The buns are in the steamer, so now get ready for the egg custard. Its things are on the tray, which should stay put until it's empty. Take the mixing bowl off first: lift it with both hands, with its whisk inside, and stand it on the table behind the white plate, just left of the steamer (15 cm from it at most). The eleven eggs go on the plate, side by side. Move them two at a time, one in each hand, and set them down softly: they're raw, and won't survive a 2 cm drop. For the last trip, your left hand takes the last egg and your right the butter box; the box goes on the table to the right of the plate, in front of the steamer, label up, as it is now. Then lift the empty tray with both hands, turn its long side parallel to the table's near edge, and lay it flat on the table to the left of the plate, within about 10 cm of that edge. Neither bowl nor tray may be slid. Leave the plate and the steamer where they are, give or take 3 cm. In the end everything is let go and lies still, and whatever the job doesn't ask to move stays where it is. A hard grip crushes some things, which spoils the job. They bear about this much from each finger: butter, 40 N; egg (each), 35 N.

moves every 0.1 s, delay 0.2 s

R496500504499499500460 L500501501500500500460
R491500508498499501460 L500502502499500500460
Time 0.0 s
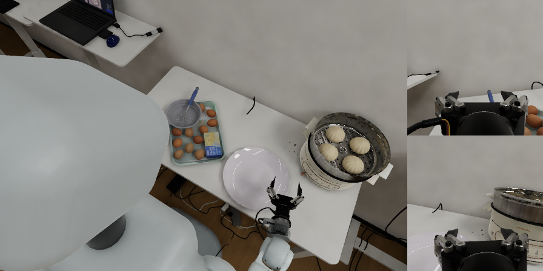C560 R584727332535518592594487467090e507698191 L449713400543506590589515457090e386696248

R479498519495497502460 L500505506498499499460e478501515
R471497528492494503468 L500506509497499498468e472502521
R460494540488490505480e528507517 L504511511494500498479
R454493546484488507490 L503512515491498497490
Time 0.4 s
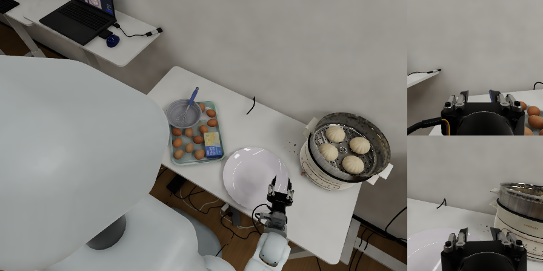C560 R578729336532526591595488470043e509699194 L448714402541507591590513458043e383697251

R450488551483487508500 L501512519488497496500e490509526
R450487552482487510500 L500512521486496495500e487509531
R451486554484487511500 L504510519486496495500
R450503545476486510500e673400580 L505509518486496494500
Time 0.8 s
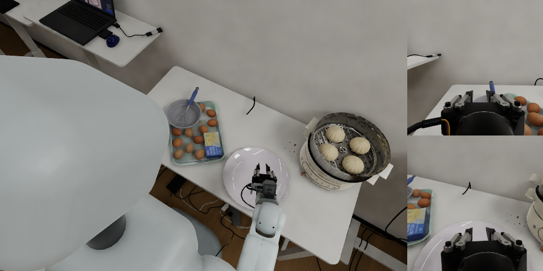C560 R559729353513550586599497487029e525701206 L448721408539520590592502460028e379700259

R453513542473489510500e638401600 L502509518486495493500e502511529
R460516541472492510500e598411610 L500510519485495493500e498510533
R464512546478497509500e554441604 L503513517485496495500
R462503553485501509500e517470594 L502512518485495495500
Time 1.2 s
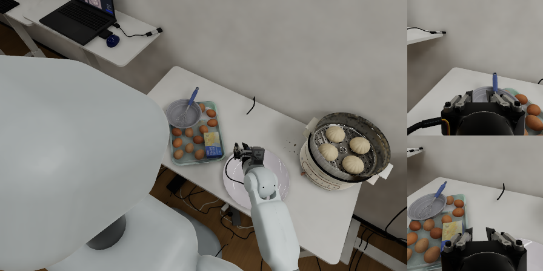C560 R535726372489562578599515502029e563686228 L449726415536537586593485468028e381705270

R454492559497504508500e488499573 L502514519485495494500e512510533
R445493555503506510500 L502514520485495493500e508508537
R443503550505507510500 L502518519487496495500
R445507550507509509500 L503518518489496496500
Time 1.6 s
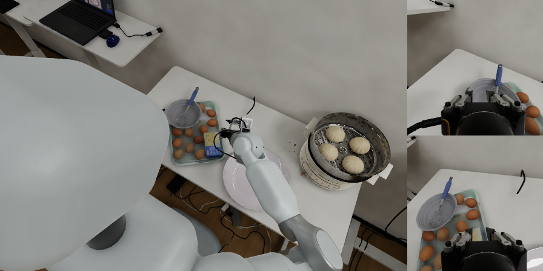C560 R521727392483571568596528494029e570676259 L450733421534553577593470479028e386709283

R450519545506509507500e462518538 L503519514492497497500e490498528
R454527542505508506500e461515536 L503518512496499499500e487496522
R469532534503505503500 L503517508
R479533527502503503500 L502514506
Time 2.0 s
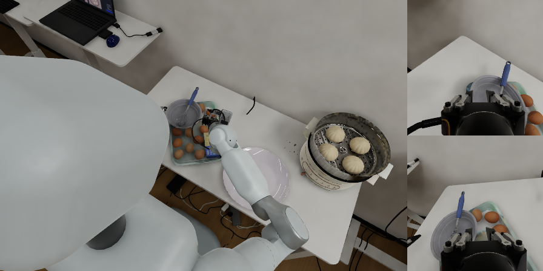C560 R503732412486562577590540484029e556684274 L452740428534562571592462488028e386710295

R489528516 L502509503e483494512
R494520509 L501506502e477491513
R497508505 L500504500
R499503501 L501504498
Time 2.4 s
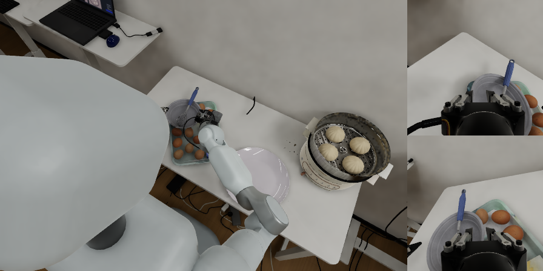C560 R496742421488560579588543482029e546688282 L453744430534562571592462489028e383709299

hold
hold
hold
hold
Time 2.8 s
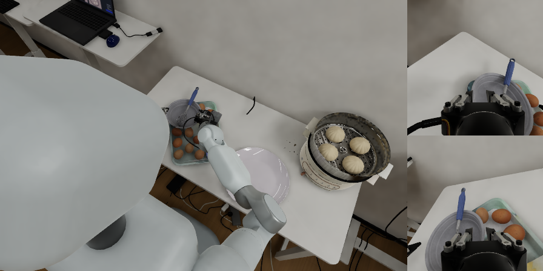C560 R496744422488560579588543481029e545688283 L453745430534562570592462489028e380708301

hold
R498506504 L500506503
R497511508 L501512506
R496522513 L503521512e490494518
R495527518 L505528515e490493523
R496523514 L503524511
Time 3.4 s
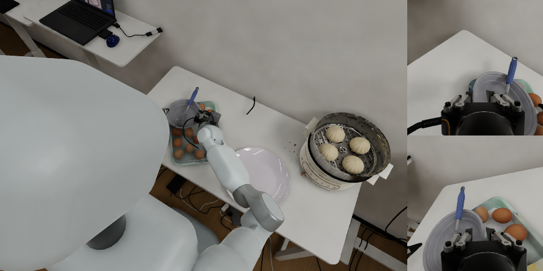C560 R495747424487559579588543482029e543688284 L453748431534562570592462489028e380707302

R496514509 L504517506
R498505505 L502506505
R500501502e501496504 L501501502e497498505
L501499501e496498504
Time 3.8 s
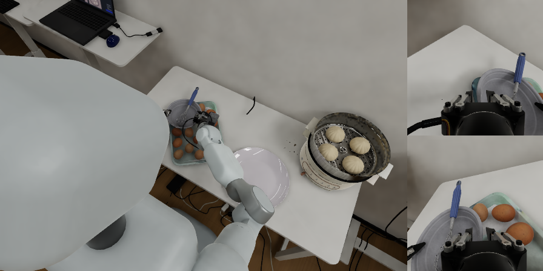C560 R494755429487560579588543482029e537688289 L454757435534563570592462489028e378706308

L501498501
R503500500 L501498501
R502500500
hold
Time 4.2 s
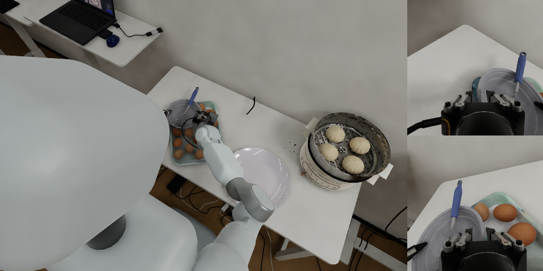C560 R493755429487560579588543482029e537687290 L454757435534563570592463489028e377705309

hold
hold
R501500500500500500472 L500500500500500500471
R501500500500500500472 L500500500500500500471
R500500500500500500482 L500500500500500500482
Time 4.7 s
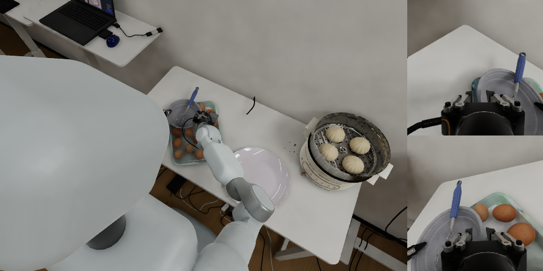C560 R493755429487560579588543482023e537687290 L454757436534563570592462489023e377705309

R500500500500500500491 L500500500500500500491e492495506
R500496500500500500491 L500496500500500500491e490494507
R500491500500500500491e507494503 L500492500501500501491
R501480500e512491502 L500480500
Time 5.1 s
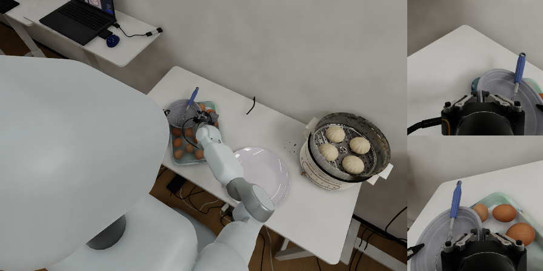C560 R494755429487560579588543482010e538687290 L454756436534563570592462489009e376705310

R501470501 L501471500
R506465500501501500491 L506466501500501500491e489492513
R512465498 L513466500500502499491e489490518
R526471495501503500491 L526471498501504500491
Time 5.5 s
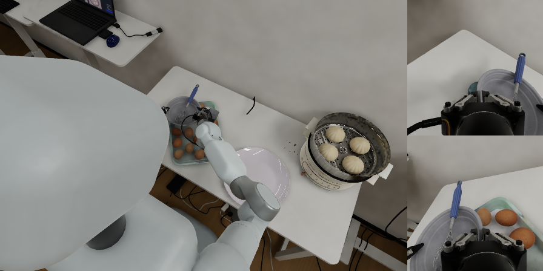C560 R494748428488560579588543481010e542684290 L455749435534563570592463489009e375704311

R537478491500504500491 L537479496501505500491
R550488486500506500491 L551489493500506499491
R558493484501507500491 L559494493500507499491e520500526
R561498481500509500491 L563499492500508500491e521497531
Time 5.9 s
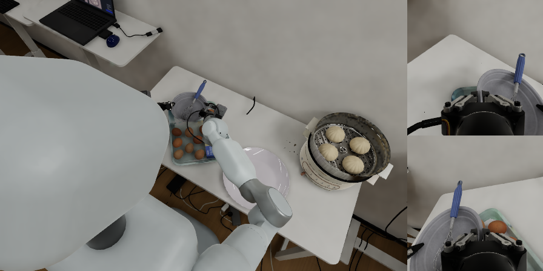C560 R504738425491560579587543477010e550682285 L466739434537563568592463484009e376702318

R561500480500510500491 L564501492500509500491
R561500480500510500491 L564501492500510500491
R561500479500510500491e512505470 L564502492499511500491
R560500479500510500491e509506471 L564501493499511500491e530493529
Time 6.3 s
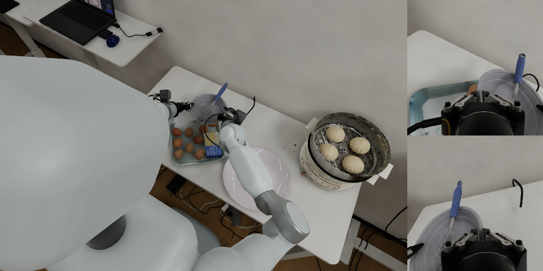C560 R528736418501560580584543467010e559682275 L491737432545562564589463474009e386703328

R559501479500511500491 L564502492500510500491e530490530
R559500479500511500491 L564502492500510500491
R559500479500510500491 L564502492500510500491
R559500480501509500491 L564501492500509500491
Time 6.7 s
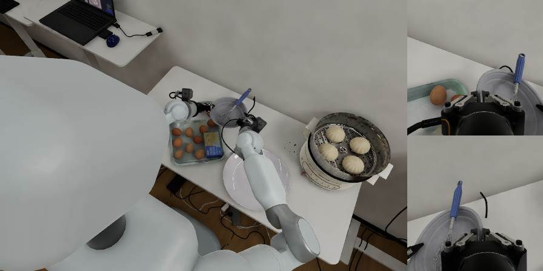C560 R551736411513560579579543455010e563682264 L516737429554562556584463461009e400701338

R559500481500509500491e505501480 L563502492500509500491e539482526
R557503482500508500491e503502483 L561505492499508500491e539478526
R554505483500507501491 L558506492500507501491
R545514486500505500491 L547515492500505501491
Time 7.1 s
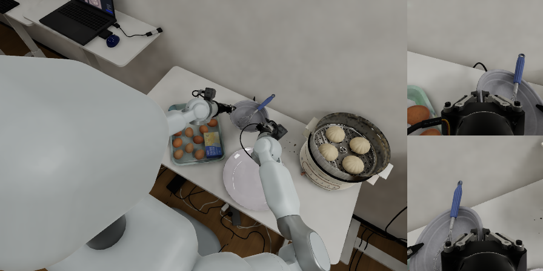C560 R575736403523560577572543446010e567681257 L543737426561562549578462450009e417696346

R535519489500504500491 L536521494500503501491
R520530492 L520531496e519489507
R511535495 L510536498499501501491e512491506
R502534498 L501536500
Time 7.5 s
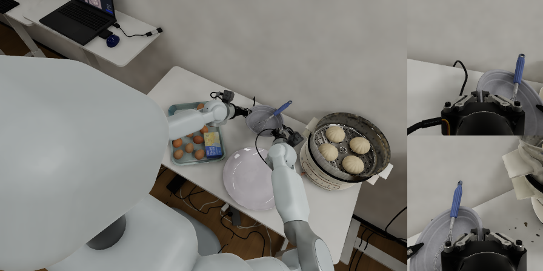C560 R591742398528559575568543441010e568681253 L561743423564562545575462445009e431691350

R499531499e487513506 L497532501
R498521500e489511505 L496523502
R498515500 L496516501
R499507500 L497508502
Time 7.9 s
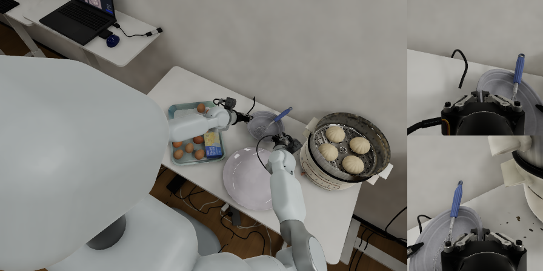C560 R594753398528560575568543441010e565684255 L563754422565563544574462444009e435689350

R499503500 L497504501e498497505
L498502501e497497505
L498502502
L498502501
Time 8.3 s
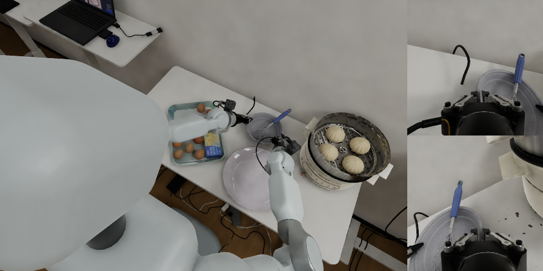C560 R593756397528560575568543441010e564685255 L563757422564563544574462445009e436689350

L497502501
L498502501
L498502501
L498501501
L498501501
hold
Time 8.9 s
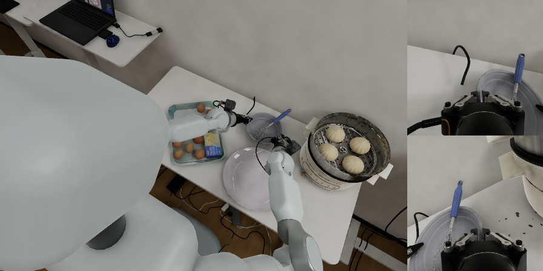C560 R593756398528560575568543441010e564685255 L563757423564563544574463445009e436688351

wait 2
R500500500500501500519 L499501501500500500519
R500500500500501500519 L499501501500500500519
R499495497500500500516 L499497499500500500516
R498490496500500500505 L500492496500501499505
R497478488 L497484494e485498508
R494468482 L493478493e480498509
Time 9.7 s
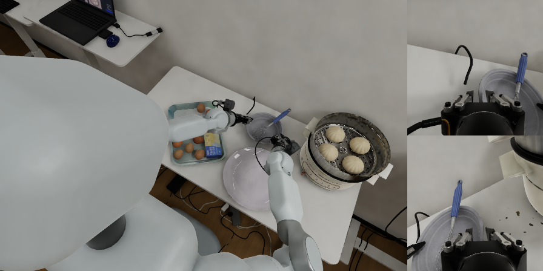C560 R593755397528560575568543440028e564685254 L562757423564563544575463445026e434688352

R482466479499499499500 L490472491
R471471478497499498500 L488470489501503499500
R450482480495497498500 L480475490502507501500
R437489482493496498500e491511491 L475478492504510502500
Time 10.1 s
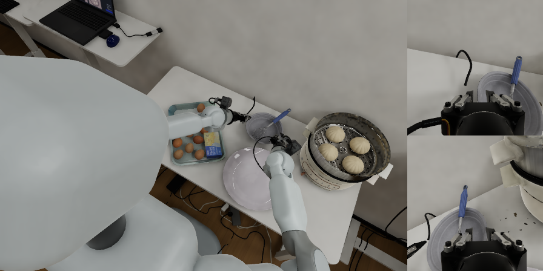C560 R587744390529561574568541439028e567684247 L557749421564563544575464444027e425688354

R428497484491494497500e486515501 L469484494505514504500
R425498488491494497500 L465490493506517506500
R424499488489494497500 L460492498508520507500e456468523
R424498489488493497500 L460494498509523508500e458461524
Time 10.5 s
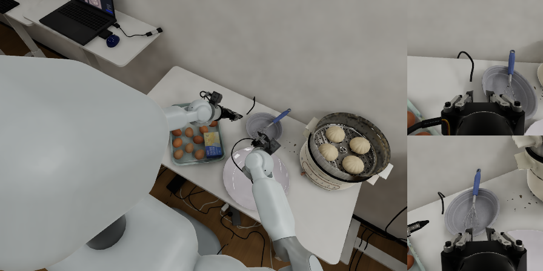C560 R565741382529568567572530438028e564687244 L544743418567565537566471431027e410684359

R423496490489492497500 L457497500509523509500
R424495491490493497500 L458497499508523509500
R423496491490493497500e467516535 L456498499508522508500
R422496491490493498500 L455498500508521507500
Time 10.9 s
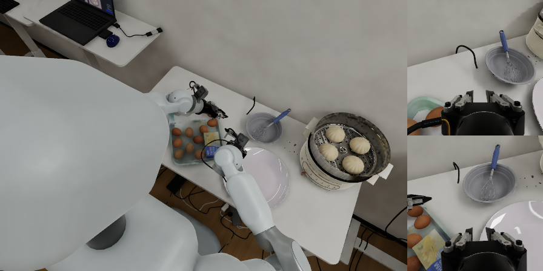C560 R537742375529578556578514440028e556692253 L526742417568570522543487410027e393671367

R423496491492494499500 L460501500506515506500e477469506
R425496491493495498500 L467501500504510504500e482476504
R441497494495496497500e536406601 L478503498502507502500
R468495496497497491500e516414587 L485505499501504501500
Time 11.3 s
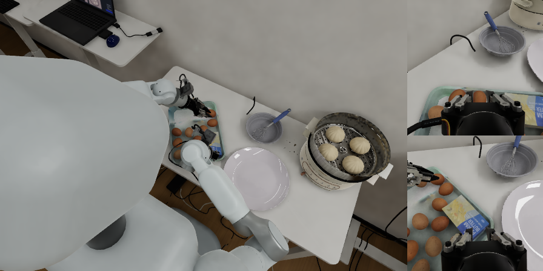C560 R506742370525585546582506444028e547693269 L508743418566574512519499402027e383659370

R488495505500496492500 L496506498
R490500506501497497500 L501506500
R497503502e497491509 L504504499
Re499491507 L503502497
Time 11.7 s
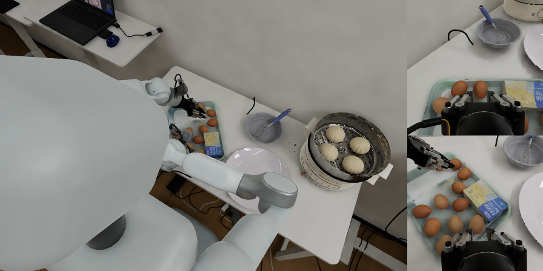C560 R492743368528586543584499446028e553670295 L503745418565575511515501401027e379656370

R501498502 L502500497
L502500498
L502499498
L502499498
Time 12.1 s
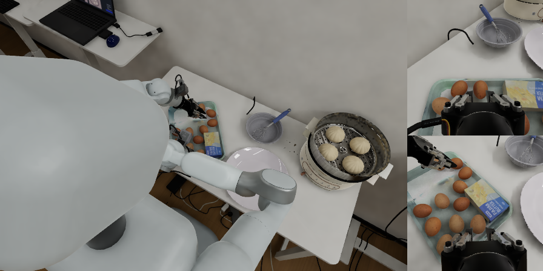C560 R491743368528586543585499447028e552668297 L503745418565575511515501401027e380656370

L502499498
L502500498
L501500499
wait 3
R501503501500501500529 L502503500500500500530
R502506503500501500529 L504506501500500500530
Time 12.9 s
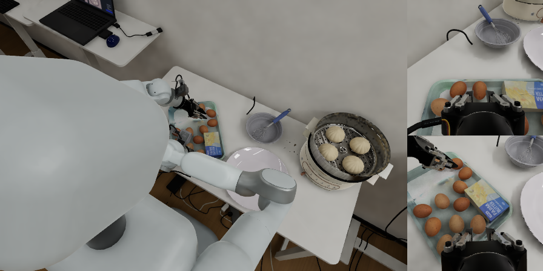C560 R491743368528585543585499447028e552668297 L503745417565575510514501401027e380657370

R502511504500501500520e498493507 L506511501500500500520
R502515504500502500505e497492508 L506513501500499501505
R506521509500504499500 L510522502
R507528512500506500500 L515529503
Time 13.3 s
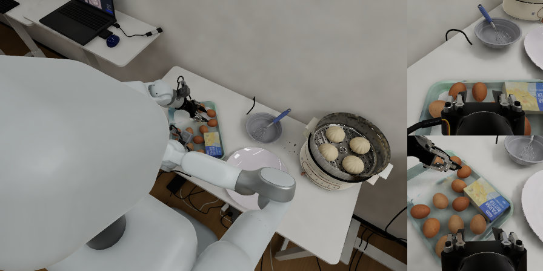C560 R492746369529586543583499445056e552667298 L506748418565575510514501401055e383658370

R506531509499505500500 L513531503
R505529506 L510528503
R502520504 L507519503
R502514502 L504513502
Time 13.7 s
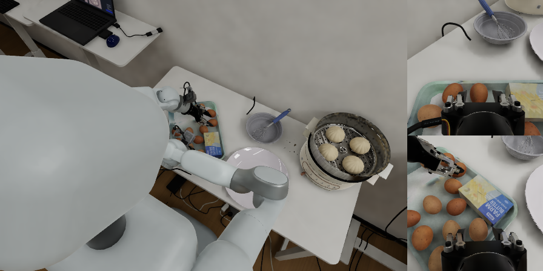C560 R495756374532586541580499440057e548669299 L512758418565575510514501401056e391663371

R500507501 L501506503
R499503499e499497503 L499502501
R498501499e500497503 L499501501
hold
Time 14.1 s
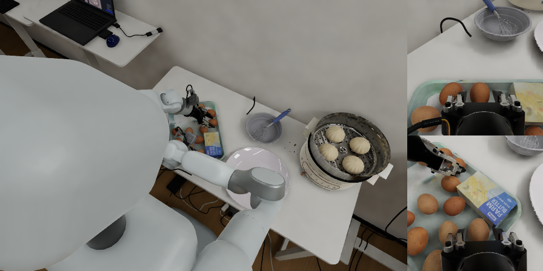C560 R496761375532586540579499439057e547671299 L513762419565576511515501401056e394666370

hold
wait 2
R500500500500500500492 L500500500500500500492
R500500500500500500492 L500500500500500500492
R500500500500500500484 L500500500500500500484
